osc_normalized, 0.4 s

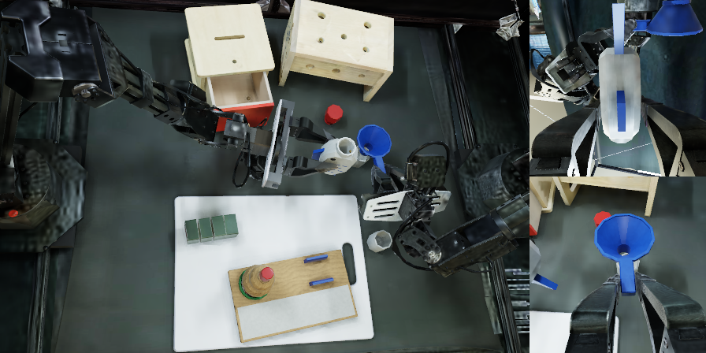R 18 -161 111, 86 8 -51, 9 -100 -2, 14. L 23 -53 166, -22 -97 0, 97 -22 0, 33. Camera -252 200 863, 32 -18 -93, -6 -98 17

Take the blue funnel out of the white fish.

[0.001, -0.011, -0.033, -0.002, 0.007, 0.000, 1.00, 0.000, 0.000, 0.000, 0.000, 0.000, 0.000, 0.34]
